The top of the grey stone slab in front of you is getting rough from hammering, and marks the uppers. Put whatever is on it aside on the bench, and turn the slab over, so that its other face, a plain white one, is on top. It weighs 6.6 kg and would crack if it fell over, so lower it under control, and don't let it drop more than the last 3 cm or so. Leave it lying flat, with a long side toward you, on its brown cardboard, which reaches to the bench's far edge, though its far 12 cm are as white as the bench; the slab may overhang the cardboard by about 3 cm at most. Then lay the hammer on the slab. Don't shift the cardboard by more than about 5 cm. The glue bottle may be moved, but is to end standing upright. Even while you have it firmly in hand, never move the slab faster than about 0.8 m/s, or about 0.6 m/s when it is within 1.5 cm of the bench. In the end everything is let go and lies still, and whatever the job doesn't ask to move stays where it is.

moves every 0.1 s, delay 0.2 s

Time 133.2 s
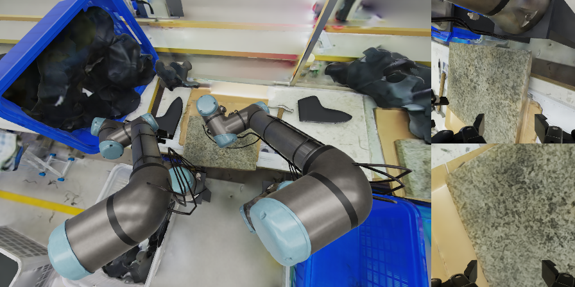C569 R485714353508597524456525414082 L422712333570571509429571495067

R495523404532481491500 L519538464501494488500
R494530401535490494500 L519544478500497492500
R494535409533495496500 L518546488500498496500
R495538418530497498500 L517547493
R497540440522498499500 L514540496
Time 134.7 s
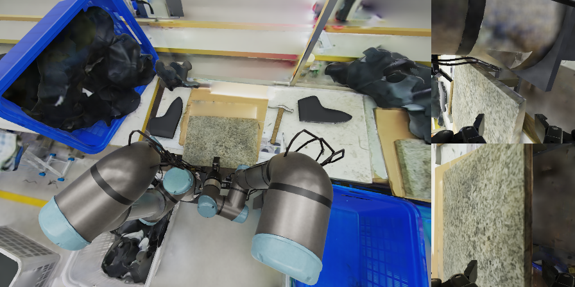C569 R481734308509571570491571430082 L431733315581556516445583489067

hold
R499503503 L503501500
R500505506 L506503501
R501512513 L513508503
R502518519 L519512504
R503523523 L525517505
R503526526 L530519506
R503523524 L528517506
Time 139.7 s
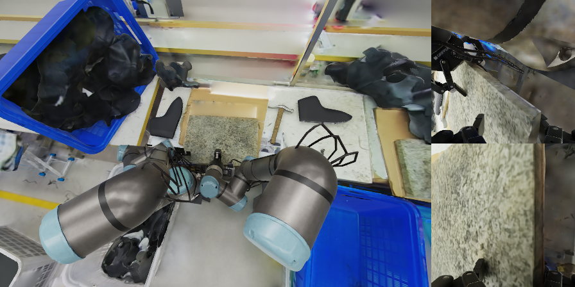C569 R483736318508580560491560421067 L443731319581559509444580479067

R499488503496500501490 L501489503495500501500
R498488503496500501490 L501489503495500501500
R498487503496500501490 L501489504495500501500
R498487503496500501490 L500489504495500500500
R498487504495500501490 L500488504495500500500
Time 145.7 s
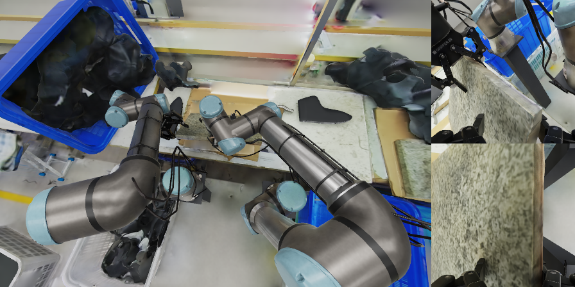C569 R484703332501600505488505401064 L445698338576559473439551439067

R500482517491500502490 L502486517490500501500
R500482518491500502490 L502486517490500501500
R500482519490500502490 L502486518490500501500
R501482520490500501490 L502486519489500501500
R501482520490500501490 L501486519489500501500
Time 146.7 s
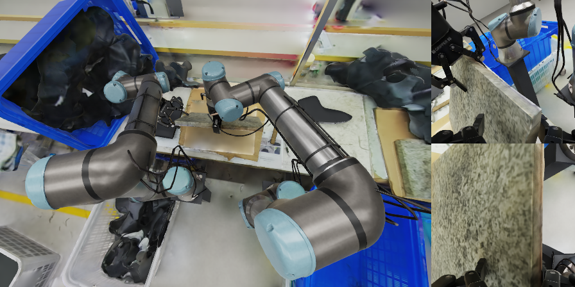C569 R485693342499599484488484402063 L446689349575554462438536430067

R501484523489500502490 L502490518488500501500
R501484524489500501490 L501490519488500502500
R501484524489500501490 L500490519488500502500
R501485525488500501490 L499489521490497505500
R502485525488500501490 L498488523492494507500
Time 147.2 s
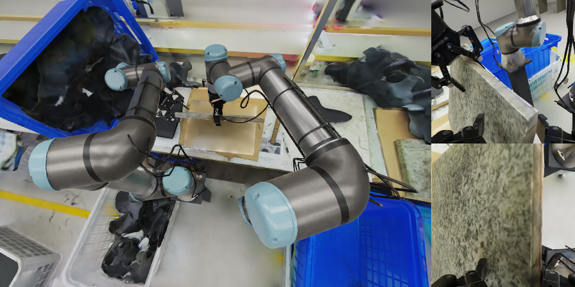C569 R486688348497596473488473405062 L447685355574550456438527427067

R502486525488500502490 L498486525495489512500
R502487525488500502490 L499484526498486516500
R502487526488500502490 L501483527501482522500
R502488526488500501490 L503481528504480526500
R502488526488500501490 L507482528506478530500
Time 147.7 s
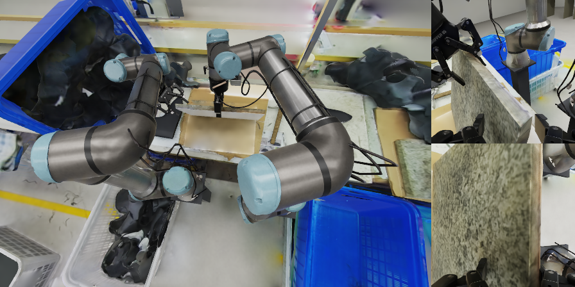C569 R487684356496592461489461409060 L447682361573554458442516420067

R502489527488500501490 L511483527508477532500
R501490527488500501490 L515486527509476535500
R501491527487500502490 L518489527510476536500
R501492527487500502490 L520493527511476537500
R502492527487500502490 L521496528511477537500
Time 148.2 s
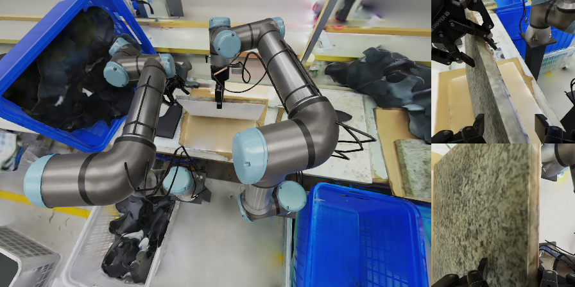C569 R488681363495586450489450414058 L450677369559577476457505410067

R502493526488500502490 L520500529510479536500
R502493526488500501490 L519502530509480535500
R502494526488500501490 L517504530507483532500
R501495527487500501490 L515505531506486530500
R501496527487500501490 L512504530503489525500
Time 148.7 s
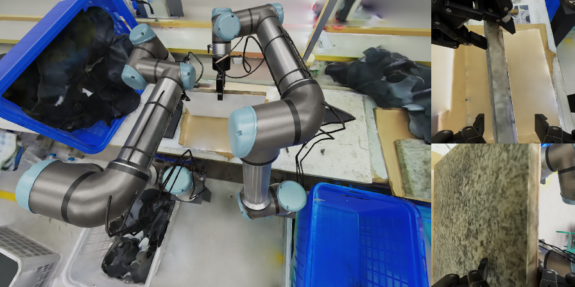C569 R489679371493579439490439421057 L456676377528596496476502403067

R501497526488500501490 L510505530501492520500
R501498522490500501490 L507504524498495514500
R501499517492500501490 L505503519497497509500
R500499511495501501490 L503502513498498505500
R500499507496501501490 L502502508498499503500
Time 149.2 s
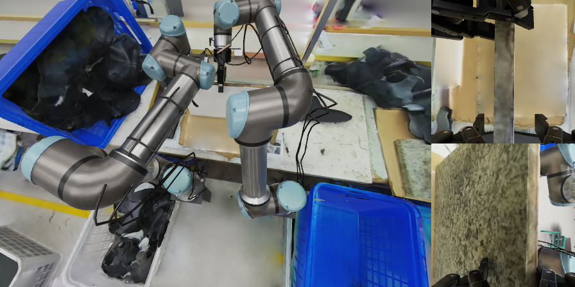C569 R490678379492571430491430429057 L459677386504600501487501401067

R499500504 L501502505
L500502502
L500501501
hold
hold
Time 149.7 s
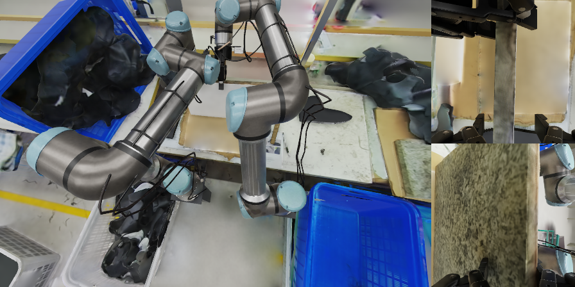C569 R490678382491568428491427432057 L460678388500600499488499401067

hold
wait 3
R499499499500500500520 L500499499501501500466
R499498499500500500520 L501497498501502500466
R504501495504501500520 L501495496501502500466
R509504491507502500520 L502494495
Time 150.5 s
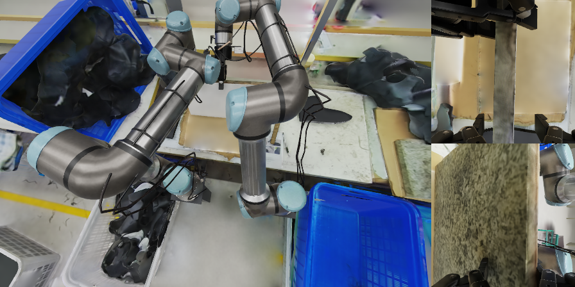C569 R490678382491568427491427432057 L460678388500600499488499401067

R521504489516502499520 L501495496501502500477
R533504490525502497506 L501497496500501500493
R542502493532501496500 L500498498
R548500496538501496500
R552498499541500495493
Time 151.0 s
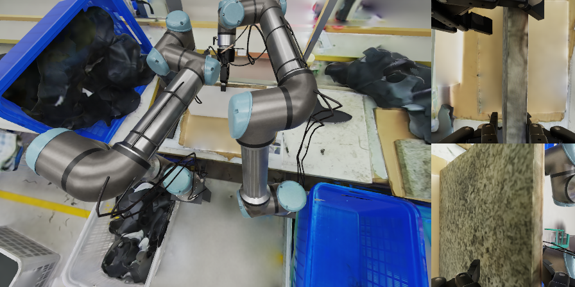C569 R494678379491576435489435425077 L460676387500600500486500401033

R554496500542500495493
R554495501542500495484
R554494502541500495484
R545493501535500496480
R537492501528500496483
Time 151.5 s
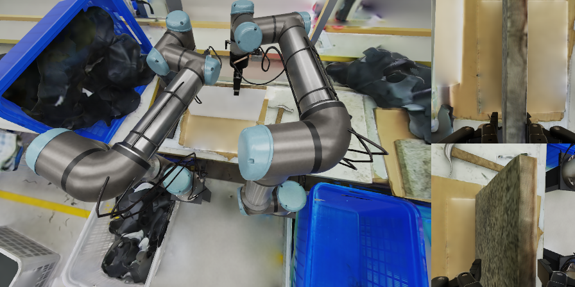C569 R509678378496596471486471405071 L460676387500600499486499401033

R524494501519500497482
R515496500512500498486
R508498500506500499490
R504499500503500500494
R503499501
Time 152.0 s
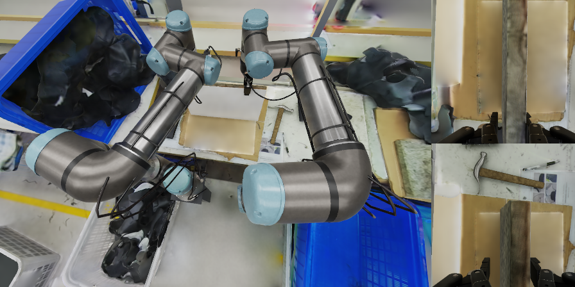C569 R519676378500600498486498401051 L460676387500600500486500401033

R502500501
hold
hold
hold
hold
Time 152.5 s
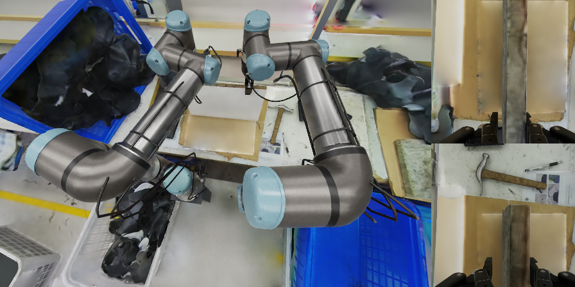C569 R520675378500600500486500401047 L460676387500600500486500401033

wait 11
R500499500500500500460 L500501499500501500468
R500500500500500500460 L500501499500500500468
R500500500500500500460 L500501499500500500468
hold
R500500500500500500461 L501500500500500500479
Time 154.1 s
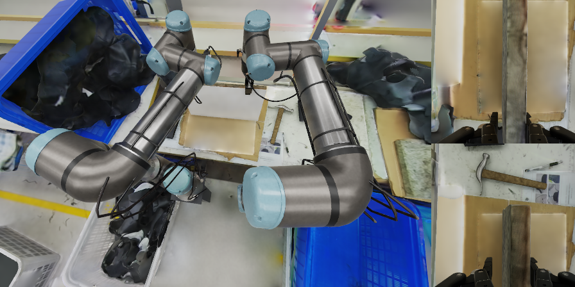C569 R520675378500600499486499401043 L460676387500600500486500401027

R500500500500500500475 L501500499500500500478
R500500500500500500478 L501500499500500500478
R500500500500500500478
R500500500500500500478
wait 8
R500499500 L500499500
R500498500 L500498500
R500497500 L500498500
R500497500 L500497500
R500496500 L501496500
R500495501 L501496501
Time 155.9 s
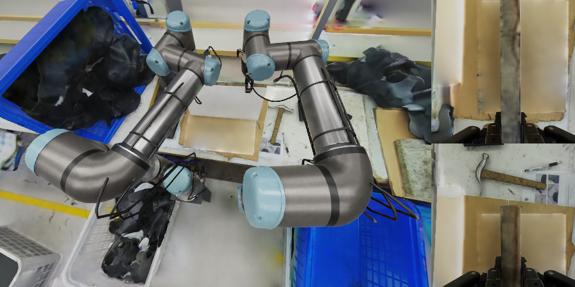C569 R520676378500600499486499401022 L460676387500600500486500401022

R500495501 L501495501
R500494501 L501494501
R500493502 L501494502
R500493502 L501493502
R500493502 L501493503
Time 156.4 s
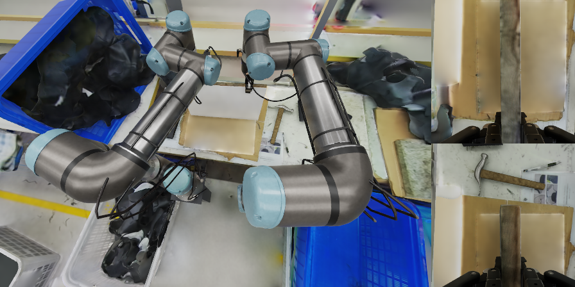C569 R520675378500600498486498401022 L460676386499600499486499401022

R500493502 L501493503
R500493501 L501493502
R500493501 L501493502
R500492498 L501492499
R500492496 L501492497
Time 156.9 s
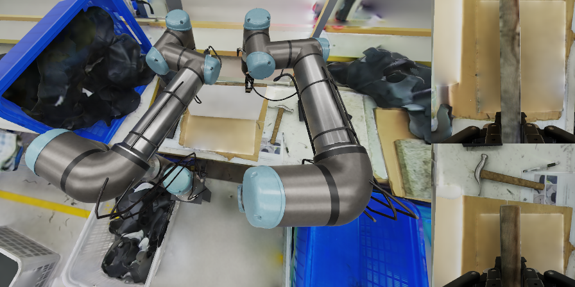C569 R520675378500600498486498401022 L460675386499600499486499401022

R500492490 L501492491
R499492486 L500492487
R499494479 L500494480
R498496473 L499496474
R498496467 L499496468
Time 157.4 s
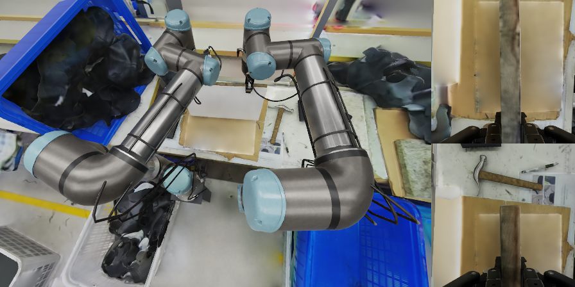C569 R520673376500600498486498401022 L460674384499600499486499401022

R498496462 L499496463
R498496458 L499496460
R498496456 L499496457
R498497455 L499497456
R498497455 L499497456
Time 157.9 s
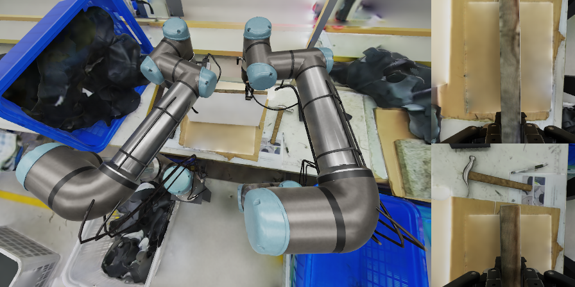C569 R519673366500600498486498401022 L459674374499600499486499401022

R498497457 L499497459
R498497460 L499497461
R498498465 L499498466
R499500469 L500500470
R499501476 L500501477
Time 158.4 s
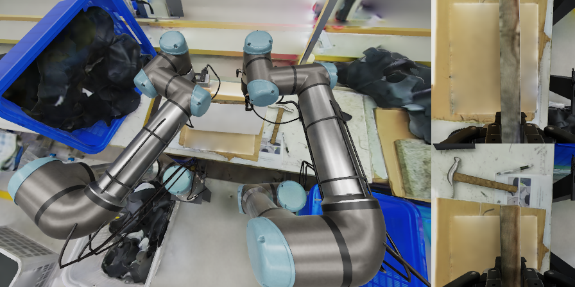C569 R518673353500600498486498401022 L458674361499600499486499401022

R499502481 L500502482
R499503487 L500503488
R499503491 L500503493
R500503495 L501503497
R500503498 L501502499
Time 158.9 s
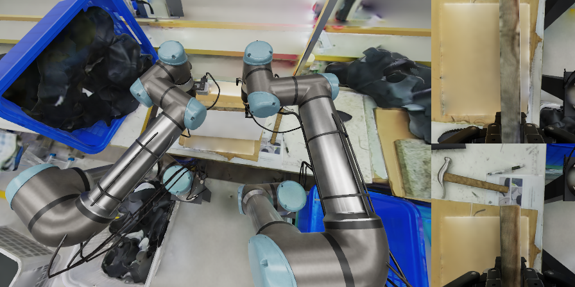C569 R518674345500600498486498401022 L458675354499600499486499401022

hold
L501500501
hold
hold
hold
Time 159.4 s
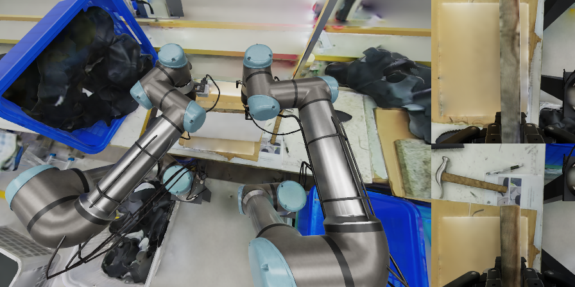C569 R518675344500600499486499401022 L458676353500600499486499401022

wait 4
R500500504 L501499505499500500490
R500500507498500500490 L502499508497500500490
R502500516494500500490 L503500517493500500490
R503500525490500501490 L503500525489500501490
R503501532486500501490 L504501532486500501490
R504502537483500502490 L505502537484500501490
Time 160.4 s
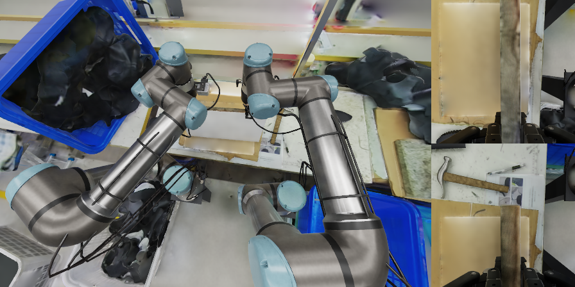C569 R518675346500600498486498401022 L458676355499600498486498401022

R504504539482500502514 L505503539483500502514
R504505540482501502500 L505505539482500502500
R504507539482501502506 L505507539482500502507
R504508539482501502506 L505508539482500501507
R504509539482500502510 L505509538482500501509
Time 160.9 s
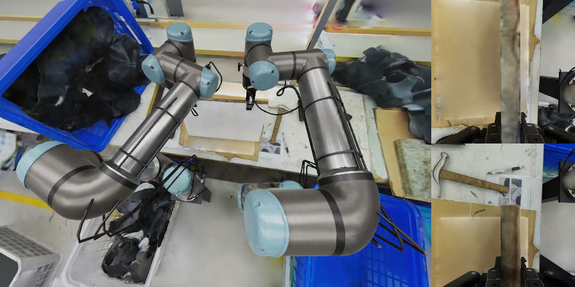C569 R519676357498598482486482403022 L460677365497598482486482403023

R505513537481500502500 L503511538481500502500
R505514537481500502500 L503512537481500502500
R505514537481500502507 L503512537481500502507
R505515537481500502508 L503513537481500502507
R505515537480500502506 L504513537481500502506
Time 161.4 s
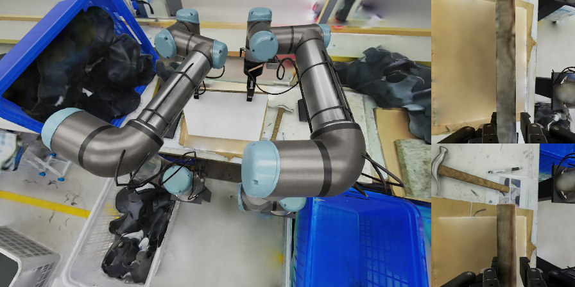C569 R521678369495594465486465407031 L462679377495593464487464408032

R505517537480500502506 L504515538481500502506
R505518537480500502500 L504516538481500502500
R505520537480500502500 L504518538481500502500
R505522536481500502500 L504520537481500502500
R505524534481500502500 L503521535482500502500
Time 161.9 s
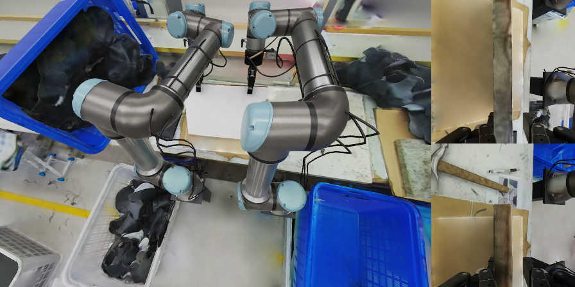C569 R523683381493585448488447416038 L464684389492585447488447416039

R505525533481500502500 L503523533482500502500
R504526530482500502500 L503524531482500502500
R504527529482500502500 L503525529483499502500
R504528526482500502500 L503525527483499502500
R504528525483500502500 L503525526484499501500
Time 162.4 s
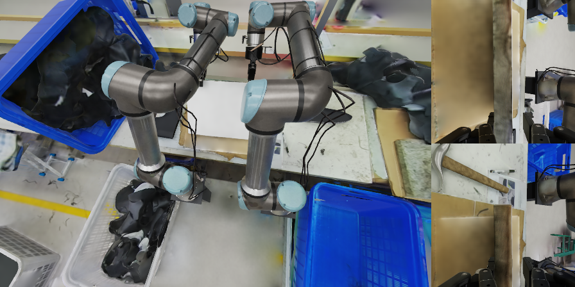C569 R524689392490574433489432427038 L465690399490573433489432427039

R504528523483500502500 L502526524484500501500
R503528522484500502500 L502526523485500501500
R503529520486500501500 L502526521487500501500
R503529519488500501500 L502527520489500501500
R503530517491500500500 L501528518492500501500
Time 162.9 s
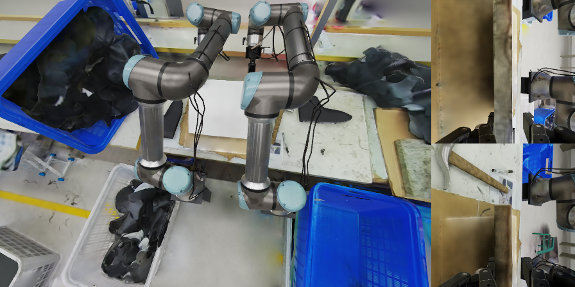C569 R525698400489562422491421439038 L466699407488561422491421439039

R503531515494500500500 L501528516494500501500
R502531512496500500500 L501529513496499500500
R502531510 L501529511
R502531507 L500529508
R502531506 L500529507
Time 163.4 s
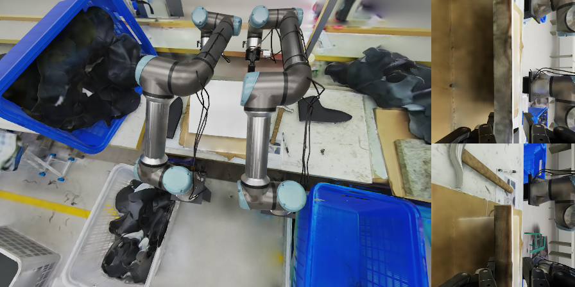C569 R526706405488556418492417445038 L467707413488555418492417445039

R501531504 L500529505
R501531502 L500529504
R501531501 L499529502
R501531499 L499529501
R501531498 L499529500
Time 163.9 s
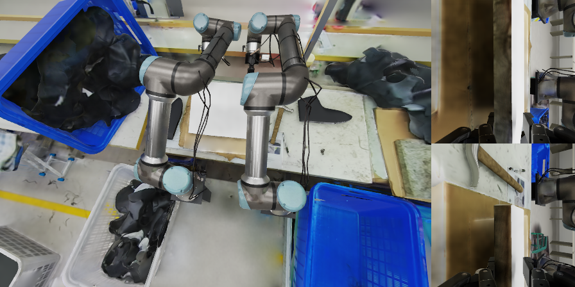C569 R527715408488556418492417445039 L468716415488555417492416446039

R501530498 L499528499
R501530497 L499528498
R501529497 L499527498
R501528496 L499526498
R501527496 L499525497
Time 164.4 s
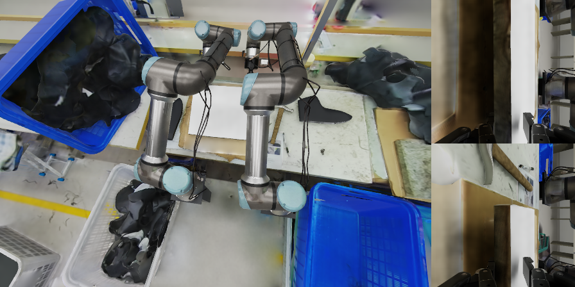C569 R527724408488556418492417445039 L468725416488555417492416446039

R501522495 L499520497
R501518495 L499516497
R501512498498500500540 L499510499499500500540
R501508500498500500540 L500506502499500500540
R501504503498500500540 L500503505499500500540
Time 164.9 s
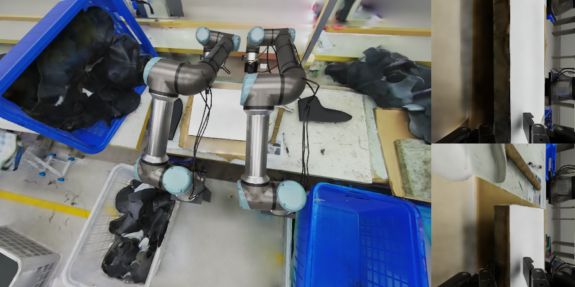C569 R527731408488556418492417445039 L468732416488555417492416446039

R502502506498500500540 L500501508500500500540
R502500508499500500540 L500500510500500500538
R500500500500500500527 L500500500500500500523
R500500500500500500513 L500500500500500500509
R500500500500500500509 L499498494500500500509
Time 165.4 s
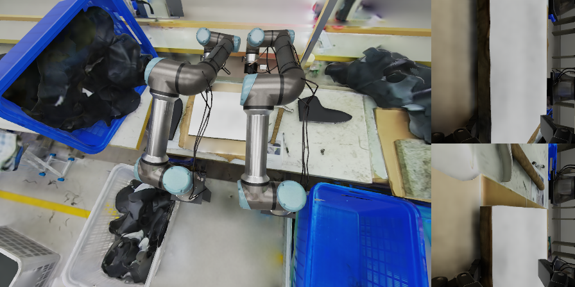C569 R527733409488556418492417445077 L468734416488555417492416446079

R500500499500500500505 L499498494
L499499489
L499499490
R500500498 L499499492
R500500498 L499499494
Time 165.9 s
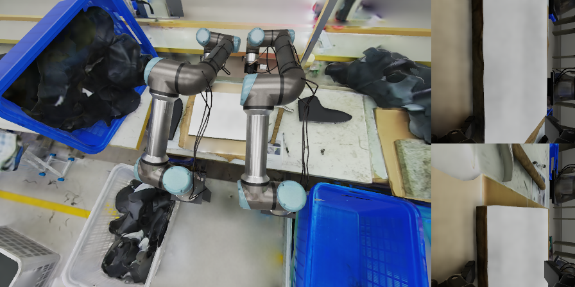C569 R527733409488556418492417444087 L468734416488555417492417445088

L500499494
L500499495
L500499497
L500499497
L500499498
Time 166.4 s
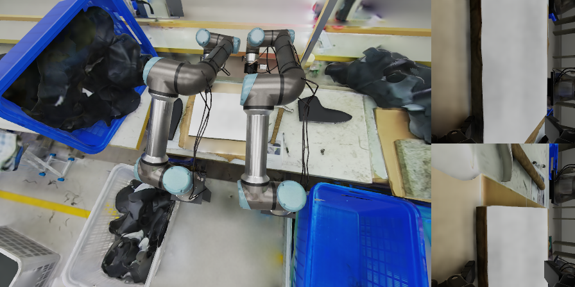C569 R527733409488556418492417445087 L467734415488555418492417445088

L500499498
L500499498
R501501503 L501499501
R501500505 L501498504
R503498513499500500500 L501497512
R504496520 L502497520
R505494523498500500500 L502497525
R505494524 L501496528498500500500
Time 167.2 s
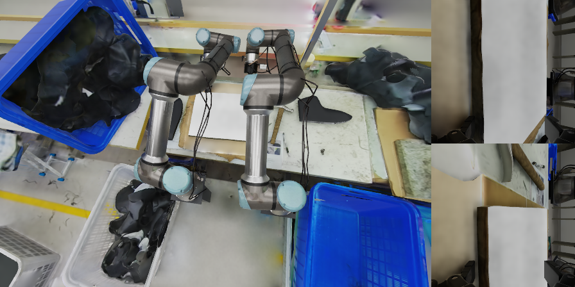C569 R527733410488555418492417445087 L468733416488555418492417445088

R504483519 L501490524
R503472513 L500484519
R501456500507500499500 L499466507503500500500
R499443489515500498500 L498450497508500499500
R497442473529500497500 L496444480522500498500
